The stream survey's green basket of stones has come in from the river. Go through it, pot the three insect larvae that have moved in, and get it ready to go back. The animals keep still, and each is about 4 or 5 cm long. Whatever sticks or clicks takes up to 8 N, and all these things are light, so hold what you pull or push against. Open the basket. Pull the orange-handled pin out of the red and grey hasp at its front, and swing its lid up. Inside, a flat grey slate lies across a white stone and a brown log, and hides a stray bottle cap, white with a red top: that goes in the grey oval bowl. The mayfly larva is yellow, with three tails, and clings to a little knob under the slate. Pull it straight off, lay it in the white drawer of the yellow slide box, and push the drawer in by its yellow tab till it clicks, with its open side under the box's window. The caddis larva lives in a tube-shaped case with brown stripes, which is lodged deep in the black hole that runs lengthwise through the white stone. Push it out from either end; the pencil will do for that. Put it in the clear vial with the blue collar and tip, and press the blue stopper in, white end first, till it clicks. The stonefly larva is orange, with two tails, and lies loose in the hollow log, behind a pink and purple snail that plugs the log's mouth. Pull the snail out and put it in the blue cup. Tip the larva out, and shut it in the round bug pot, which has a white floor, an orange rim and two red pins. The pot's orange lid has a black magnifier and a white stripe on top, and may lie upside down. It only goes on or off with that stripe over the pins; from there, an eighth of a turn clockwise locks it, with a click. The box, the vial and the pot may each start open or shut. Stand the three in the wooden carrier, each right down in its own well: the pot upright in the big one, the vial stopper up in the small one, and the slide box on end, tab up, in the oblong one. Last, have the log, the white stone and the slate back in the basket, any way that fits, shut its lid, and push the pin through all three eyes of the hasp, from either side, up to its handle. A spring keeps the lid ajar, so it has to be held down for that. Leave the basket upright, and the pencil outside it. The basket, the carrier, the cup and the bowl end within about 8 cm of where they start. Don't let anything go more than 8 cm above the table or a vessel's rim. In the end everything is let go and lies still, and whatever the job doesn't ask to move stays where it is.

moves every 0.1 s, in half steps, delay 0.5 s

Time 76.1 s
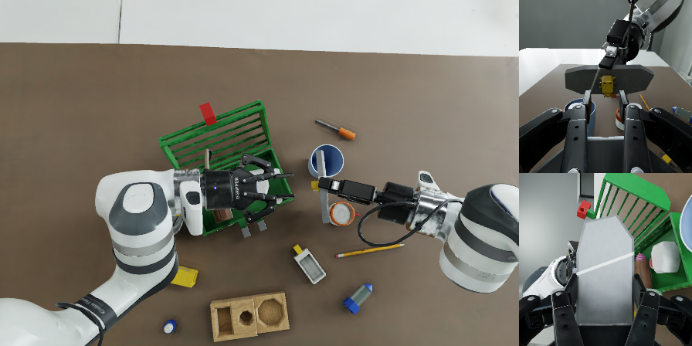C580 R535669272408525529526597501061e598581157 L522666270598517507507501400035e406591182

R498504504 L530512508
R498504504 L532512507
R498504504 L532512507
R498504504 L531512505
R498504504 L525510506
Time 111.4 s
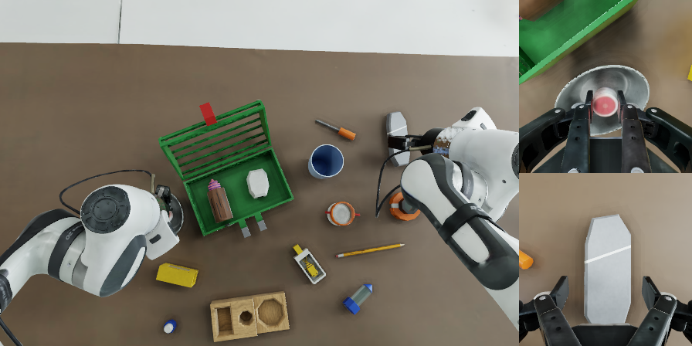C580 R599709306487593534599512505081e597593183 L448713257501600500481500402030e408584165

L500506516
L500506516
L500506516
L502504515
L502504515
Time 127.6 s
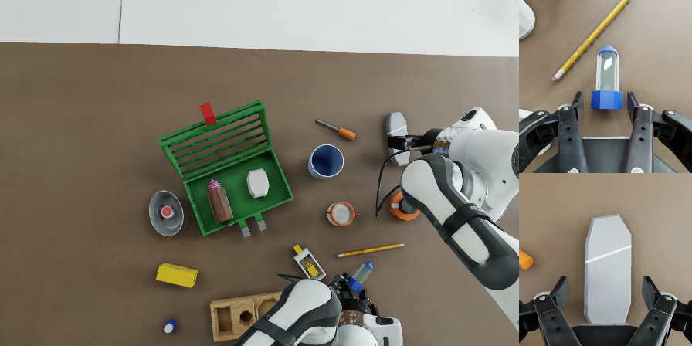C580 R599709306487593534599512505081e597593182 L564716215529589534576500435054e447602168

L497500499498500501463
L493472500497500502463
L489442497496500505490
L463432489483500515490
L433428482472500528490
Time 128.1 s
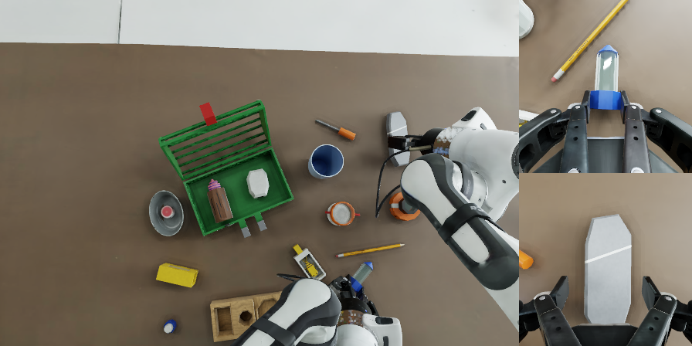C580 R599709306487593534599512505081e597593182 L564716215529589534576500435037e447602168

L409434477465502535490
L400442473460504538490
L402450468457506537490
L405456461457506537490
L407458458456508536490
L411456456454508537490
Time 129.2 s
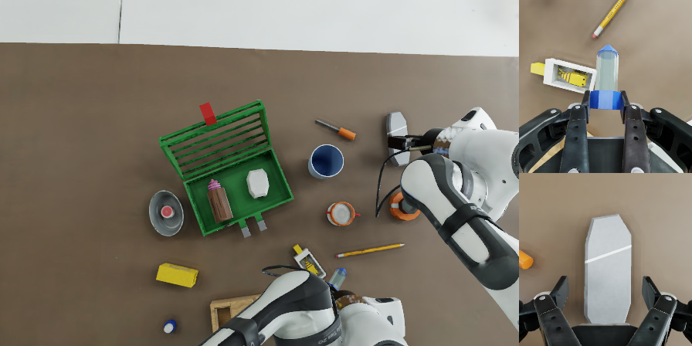C580 R599709306487593534599512505081e597593182 L545703212499600507576505436037e438597170

L429460451446506530490
L432458452445506528490
L432456452445504528490
L435454453445504528490
L436454455445502526490
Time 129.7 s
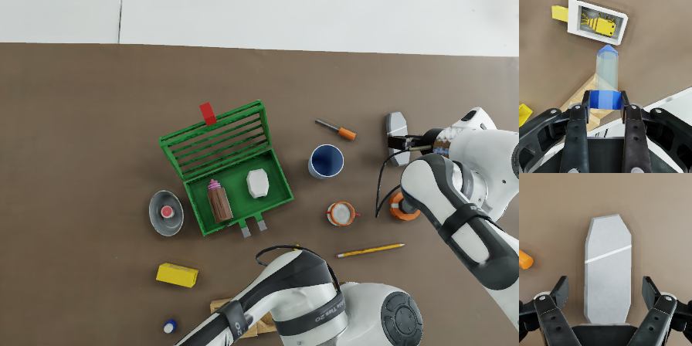C580 R599709306487593534599512505081e597593182 L527696208476596484575508435037e438598173

L442454458448502522490
L447454462451502520490
L450454463453502519490
L451452464455502518490
L453468465455502515490
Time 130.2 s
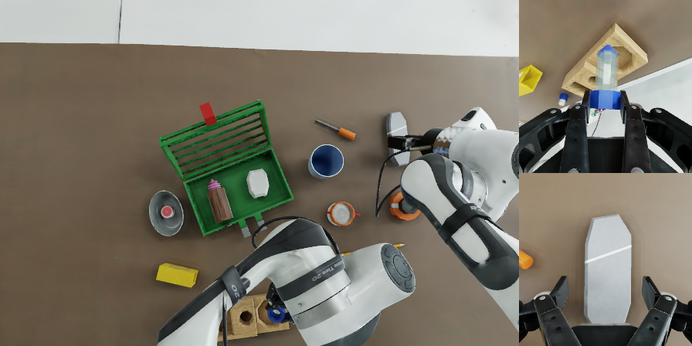C580 R599709306487593534599512505081e597593182 L512691204455581462574509433037e441604179

L460480468459500513490
L471486471465500507490
L485492474470500501490
L496494477477500497490
L499492479481500495490
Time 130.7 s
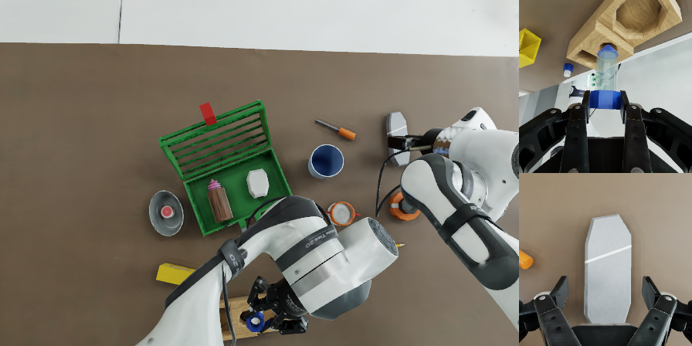C580 R599709306487593534599512505081e597593182 L501687200443563447573508432037e443610184

L502490480483500494490
L502492480483500494490
L503496482483500491490
L503498482483500491490
L503496482483500491490
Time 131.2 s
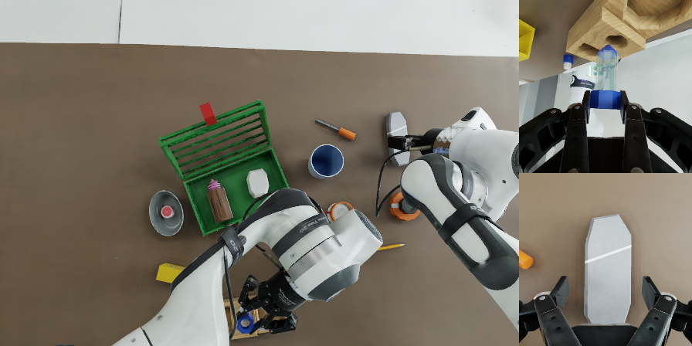C580 R599709306487593534599512505081e597593182 L496690199439553441572507431037e444613187

L503490482484500493490
L503486482486500492490
L503484482486500492490
L503482482486500492490
L503482482486500492490
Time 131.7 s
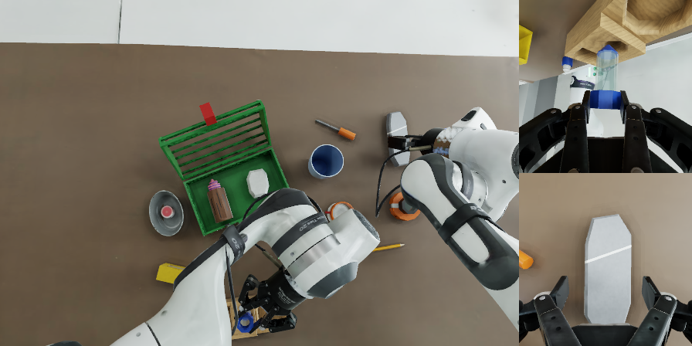C580 R599709306487593534599512505081e597593182 L496692198439552441572507431036e445615188

L503482482486500492490
L503482482486500492490
L503482482486500492490
L502482485489500493490
L498484489491500496490
L496486493493500497490
L494486494
L494486494
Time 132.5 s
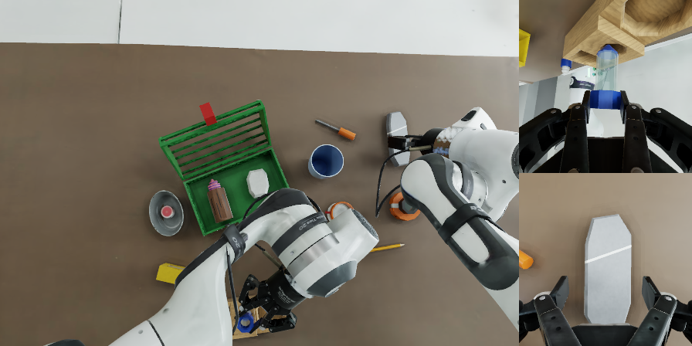C580 R599709306487593534599512505081e597593182 L497693198439552440572505431036e445615188

L494488494
L494488494
L494488494
L494488494
L494488494
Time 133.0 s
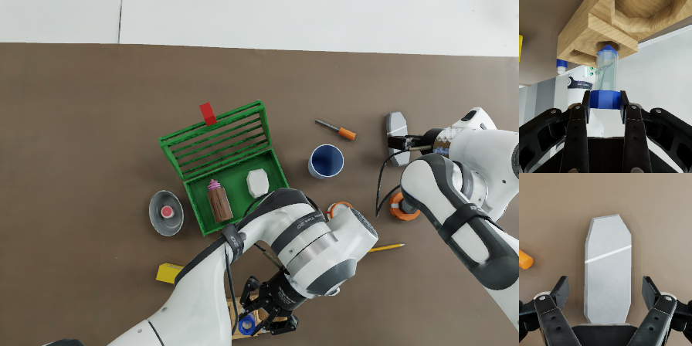C580 R599709306487593534599512505081e597593182 L497692197440551438572500431036e445615188

L494488494
L494488494
L495490496
L495494496
L496498498
L496502498
L496502498
L496502498
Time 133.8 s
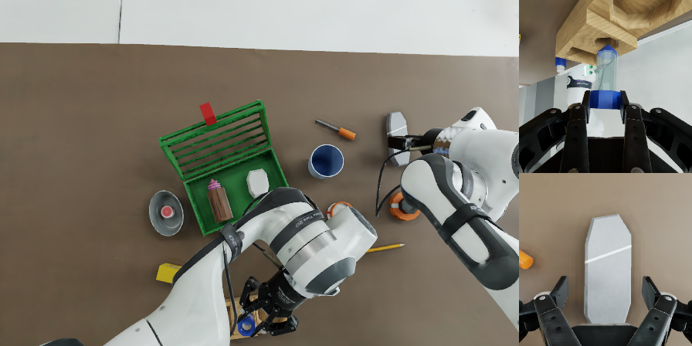C580 R599709306487593534599512505081e597593182 L497691196441550437572499431036e444615188

L496502498
L496502498
L496502498
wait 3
L496510498
L493520497
L496532498
L500540500
L504544502
L505536504
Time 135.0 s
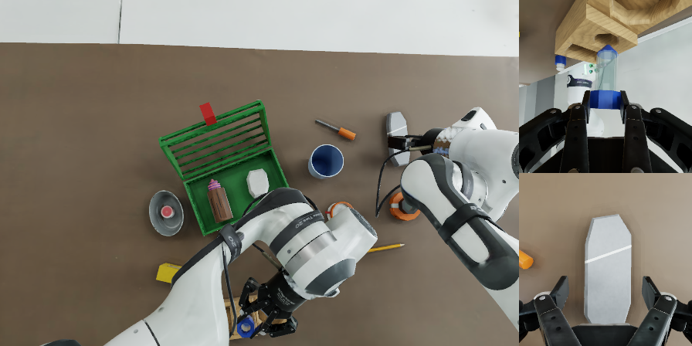C580 R599709306487593534599512505081e597593182 L497691196440550437572499431036e444614188

L506534506
L507536508
L507540508
L505544509503500501490
L504548507
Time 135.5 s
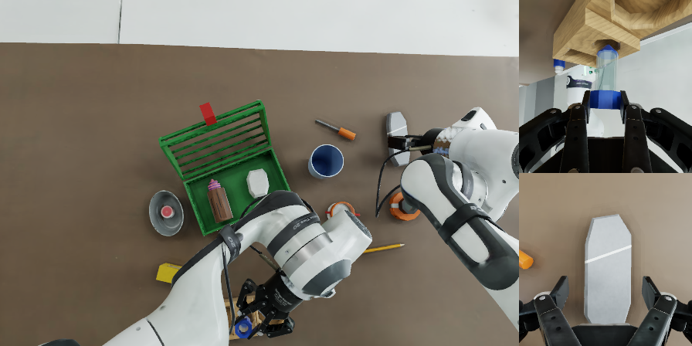C580 R599709306487593534599512505081e597593182 L496694195440549437572499431036e444614188

L504548507
L505548504
L505546504
L505544504
L505542504
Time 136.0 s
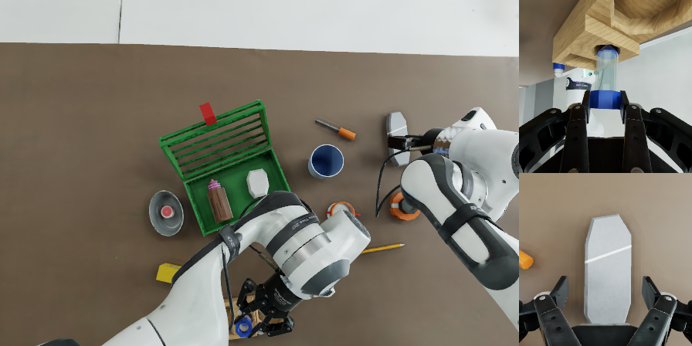C580 R599709306487593534599512505081e597593182 L496695195441550437573499431036e444614189

L505542504
L505540504
L505538504
L505530504
L506518506
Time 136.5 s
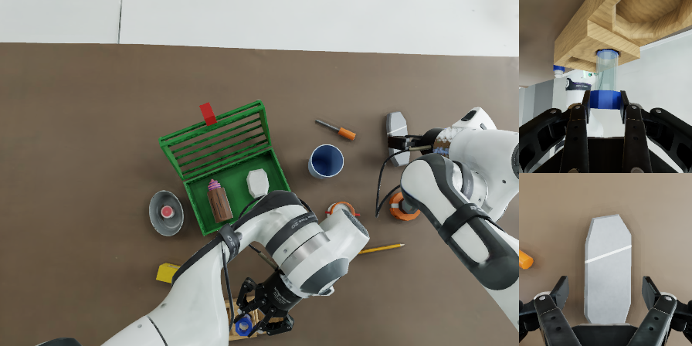C580 R599709306487593534599512505081e597593182 L496696195441550436573499432036e444615189

L506510506
L507508508
L507506508
L507506508
L507506508
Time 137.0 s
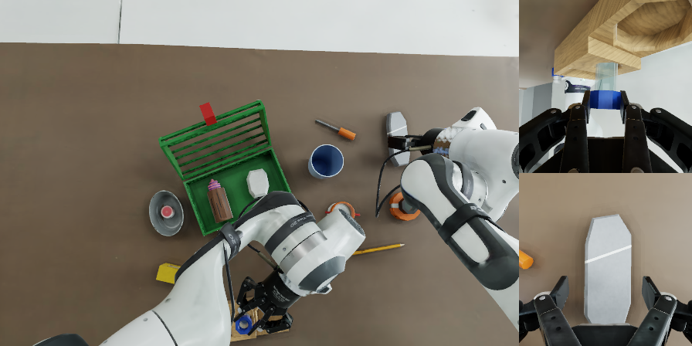C580 R599709306487593534599512505081e597593182 L496700195441549436573499432036e445616190

L507506508
L507506508
L507506508
L506506506
L504506507
L504504507
L504504507
L502502508
L502502508
L502502508
L502502508
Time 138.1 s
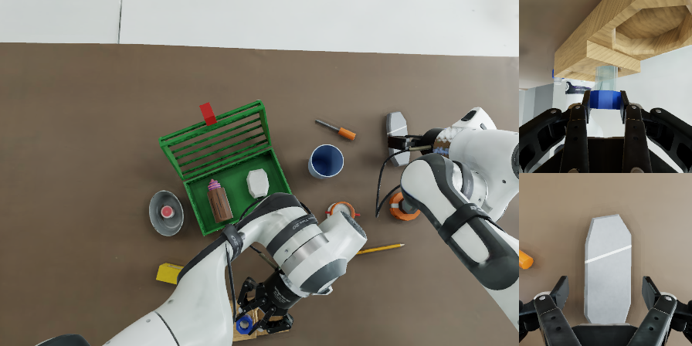C580 R599709306487593534599512505081e597593182 L496701195440549437573500431036e445616189

L502502508
L502502508
L503502505
L503502505
L503500505
L501500506
L501500506
L500500504
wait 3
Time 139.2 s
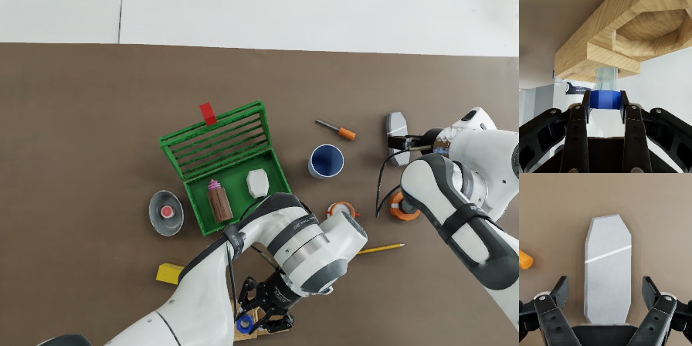C580 R599709306487593534599512505081e597593182 L496701195440550437573500431036e445617189

L499500503500500500517
L498500501500500500517
L498500501500500500517
L498500501500500500514
hold
L497498495
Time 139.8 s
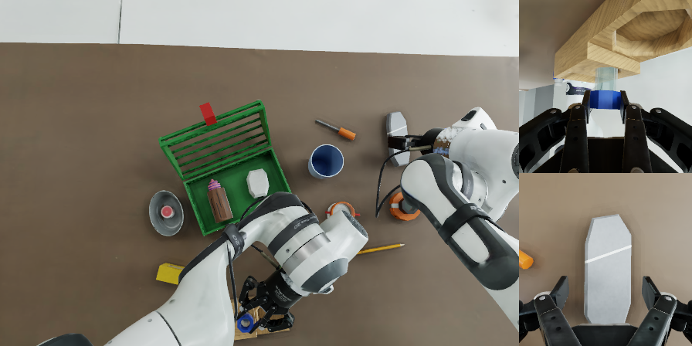C580 R599709306487593534599512505081e597593182 L496701196440550437573500431036e445617189

L497498495
L496498493
L497498495
L496498493
L496498493
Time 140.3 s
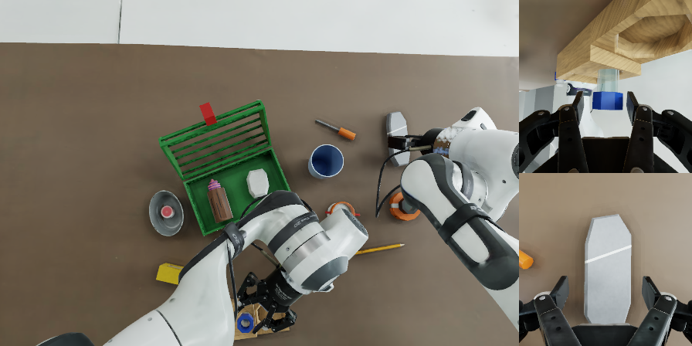C580 R599709306487593534599512505081e597593182 L497701197441551437573500431053e446618190

L496498493
L513484511
L531470528
L535460551510500501500
L537458566522498501500
L528464570534494503505
L518466566544490504505
L509470562549488504505
L504474561552486501500
R494490478500486496492 L500478563553486499505
R489482458497470490492 L495478561554484496505
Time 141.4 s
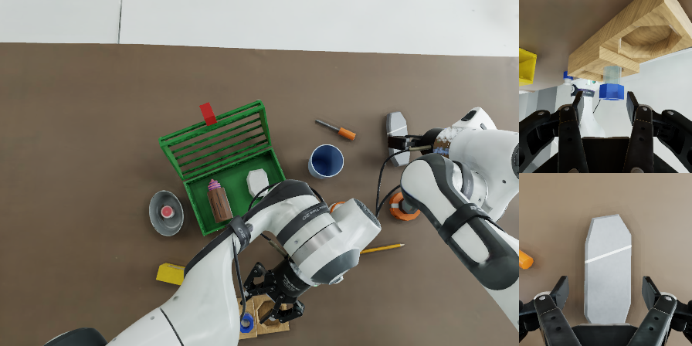C580 R599709306487593534599512505081e597593182 L501697204441556441572504431054e448621190

R484474438497458488488 L491484559554484496505
R480468423495452487495 L486488555552482494500
R478468416495448487495 L483494554552482494505
R477472414495448487500 L481496553551480493505
R477480414496446489487 L480498552550478491505
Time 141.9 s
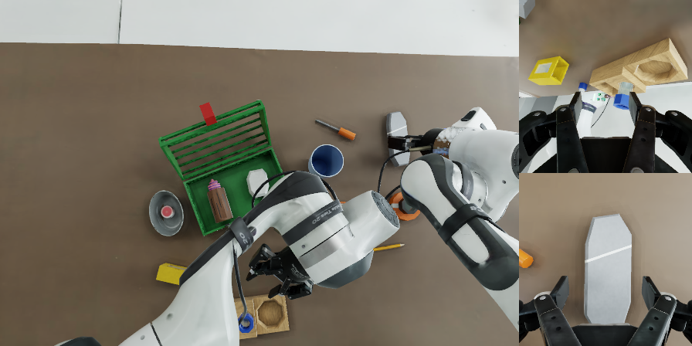C580 R599709305487593534599511508077e597592182 L505694219444571457576523439061e448618187

R478484413496446489487 L479500550549478489500
R479490415496446489488 L477500551548478487500
R481490414496446489500 L476500549549476485500
R482492415496446489487 L478500548548476483505
R482492415495446491487 L477502547547476481505
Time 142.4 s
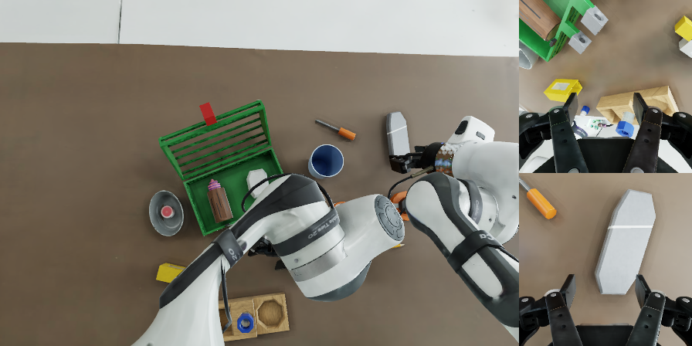C580 R596705293486595528593503536067e598587173 L507693233452585478583535456068e444610183

R483492417495448491488 L476504545544474481505
R485492416496446493500 L476506545543474479500
R485492416498446492487 L476510545543474474500
R485492416498446492487 L477514544542474473500
R485494416499446494487 L477516535537476473500
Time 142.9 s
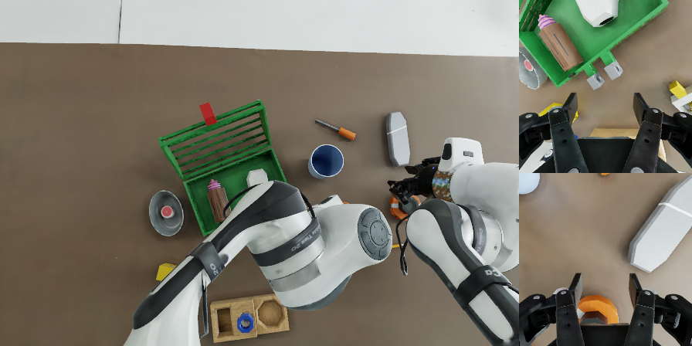C580 R592704279485597520576498565048e599583163 L508694247462593501590537477071e439602179

R483496417497446495500 L475516529533476473500
R482498420498446497500 L477516523530478475500
R482500420498446497500 L477516521527480475500
R481502425498448497500 L477518521527480475500
R483504429498450497500 L477520521526480473500
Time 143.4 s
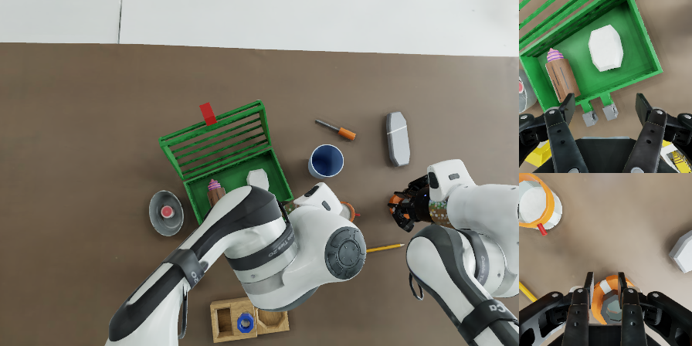C580 R588704264484598512550497587029e600580154 L509696261475594523596526498073e434597176

R484506438499454498500 L476538522519482477500
R486506445499460498500 L474550518513486483500
R491502461500470500500 L476544510506488487500
R492504463500472500500 L484534500504490491500
R492506463500470500500 L489520493500492493500
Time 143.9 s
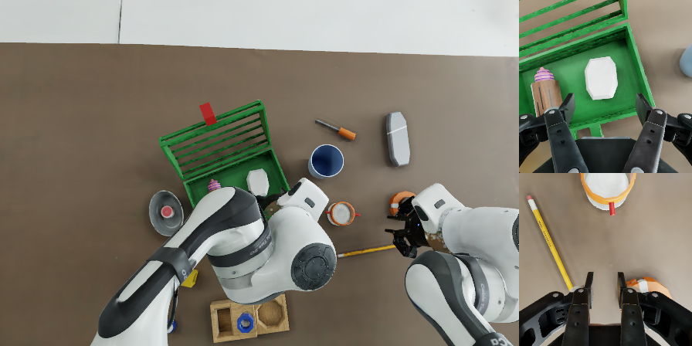C580 R585706250483598505519499598028e601579146 L509699271486591540599511511073e432596175

R493504469500474500500 L493512488500492493500
R493508476500482500500 L492506486500494493500
R495510487500488500500 L490506487500494493500
R496512493500492500500 L488506488500492496500
R496514498501494502500 L487508487500492496500
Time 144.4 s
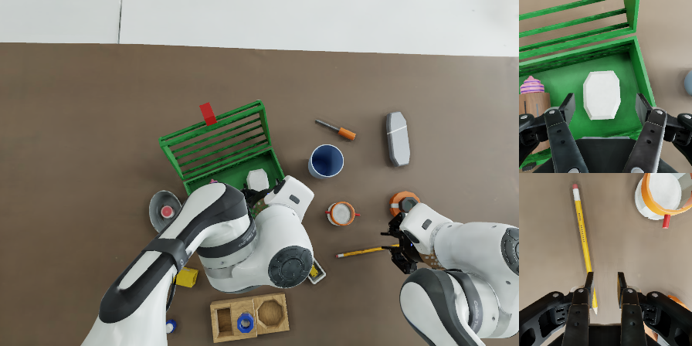C580 R583709241483599500497499600028e601579142 L507705276490588546599503515073e432596177

R497516502 L487508487500492496500
R497518507503496501500 L486508488500492496500
R495520508 L486508488500492496500
R494520510503496501500 L486508488500492496500
R494516513 L486508488500492496500
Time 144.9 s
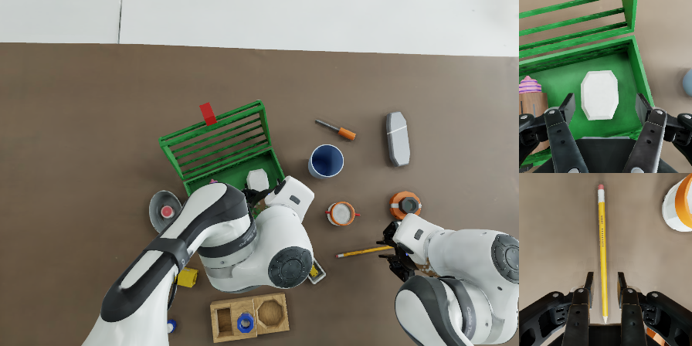C580 R581712236483599497487501599028e601579141 L507705276491588547599502515073e432597177

R495512515 L486508488500492496500
R496508516 L488506488500494496500
R496506516 L489502490
R498504515 L493496492
R497504514 L494492494
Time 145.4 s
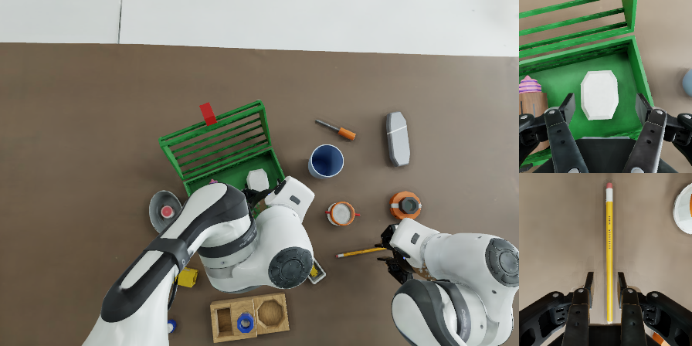C580 R581714234484599497485501599028e601579142 L507705276491588547599502516073e432597177

R496502512 L496492493
R494500510 L496492493
R494500510 L494492494
R494498510 L494492494
R494498510 L494490494
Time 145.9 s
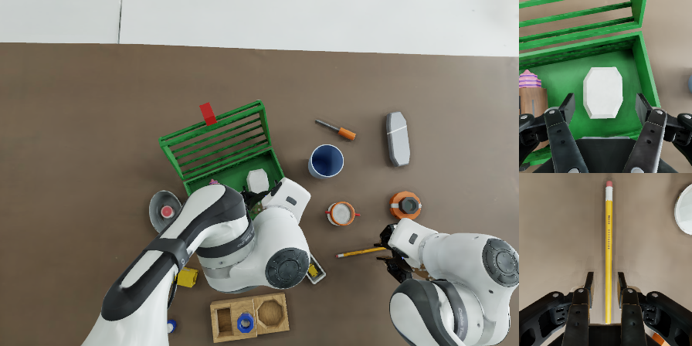C580 R581715235484599497484500599028e601579142 L506707275491588546598501518073e432597177

R494498510 L494490494
R494498510 L495492496
R494498510 L498494497
R496498509 L498496497
R498500508 L498498497
R499502505 L498498497
L498496497
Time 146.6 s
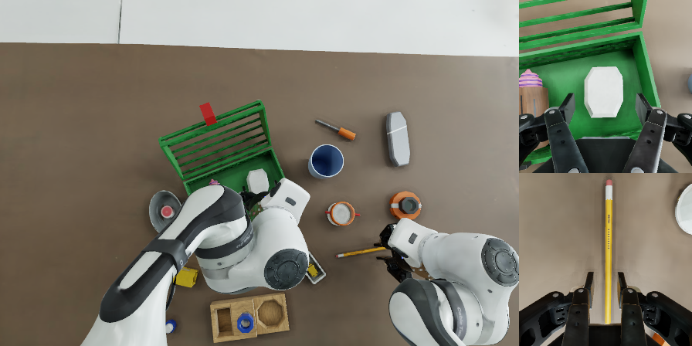C580 R581716235484599497484500599028e601579143 L506707275491588546598500519073e432596176

L499496498
L499496498
L499496498
L499496498
L499496498
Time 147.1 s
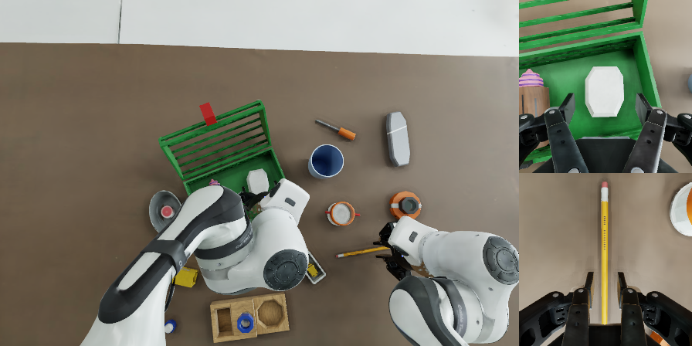C580 R581715236483599498484500599028e601579144 L506707275491588546598500519073e431596176

L499496498
hold
hold
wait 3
L499514505
L497524511
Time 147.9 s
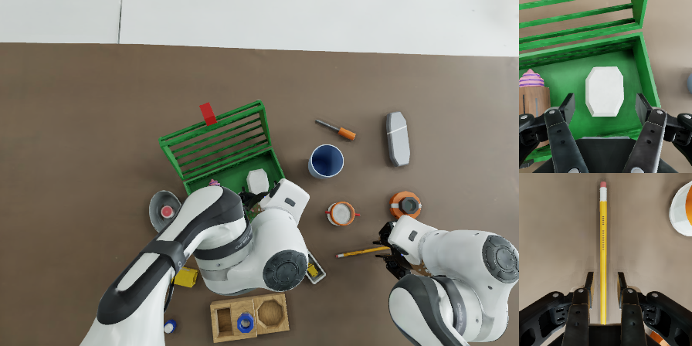C580 R581716236483599498484500599028e601579144 L506706275491588546598500519073e431596176

L498532515
L500530516
R497504499 L504532519
R497510499 L507532519500502500500
R497514499 L508532521
R497518499 L507532524
R499520498 L507532524
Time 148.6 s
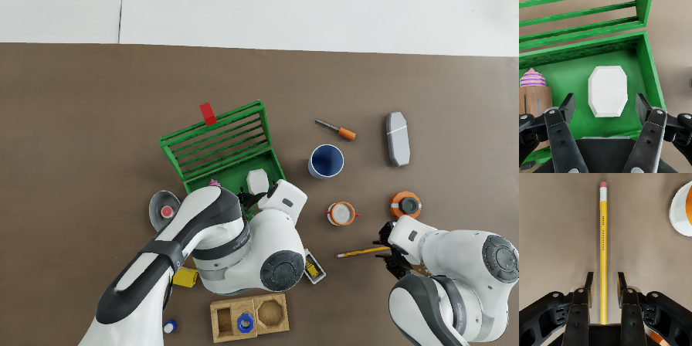C580 R581716236483599498484500599028e601579144 L505708275491588546598500519073e431596176

R499518498 L507530524
R499512498 L509524523
R499508498 L511520522
R499504498 L511516522
R501504497 L511514522
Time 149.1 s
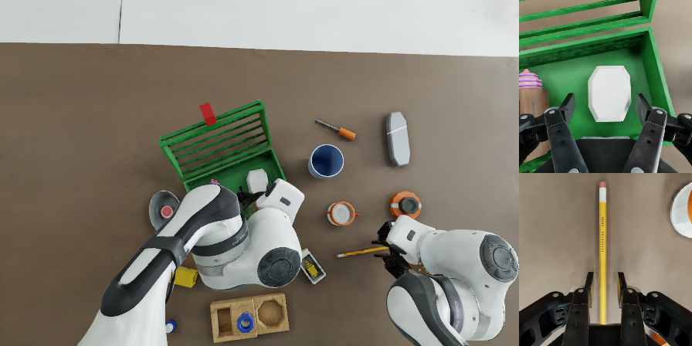C580 R580717236483599497484500599028e600579145 L504711276491588546598500518073e432597177

R501504497 L511512522
R501504497 L511512522
R501504497 L511512519
R501504497 L510510517
R500504496 L510508517
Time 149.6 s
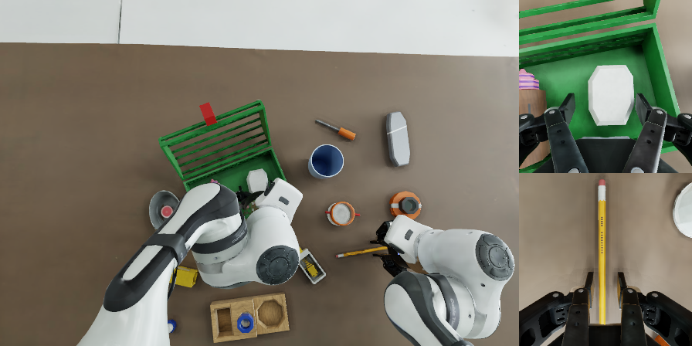C580 R580719237483599497484500599028e600579147 L504713276491588546598500518073e433598178

R500504496 L509508515
R500504496 L509508515
R500504496 L508508516
R500504496 L508508516
R500504496 L509508515
R500504496 L509508515
R500504496 L509508515
R500504496 L509508515
R500504496 L509508515
R500504496 L508508514
R500504496 L506508510
R500504496 L503504505
R500504496
R500504496 L501498497
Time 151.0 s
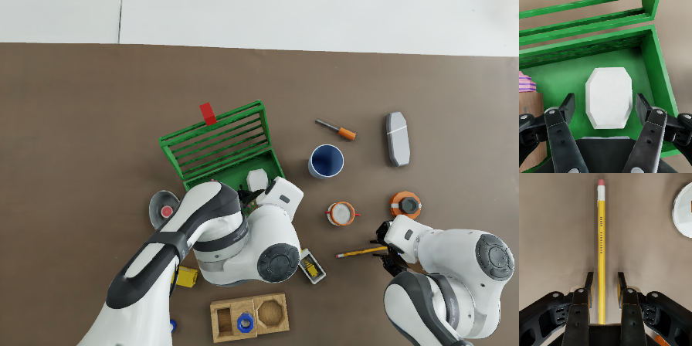C580 R580719237483599498484500599028e600579147 L504713277492588546598500518073e433598179

R500504496 L500496496
R500504496 L500496496
R500504496 L500496496
R500504496 L500496496
R500504496 L498496497
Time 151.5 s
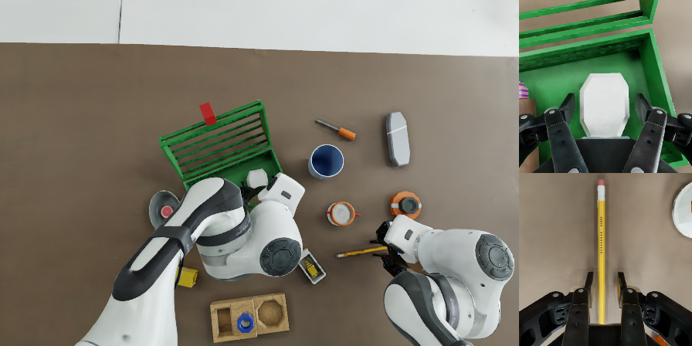C580 R580719237483599498484500599028e600579147 L505715279491588547598500518073e434600180

R500504496 L498496497
R500504496 L496496498
R500504496 L496496498
R500504496 L496496498
R500504496 L498496497
R500504496 L498496497
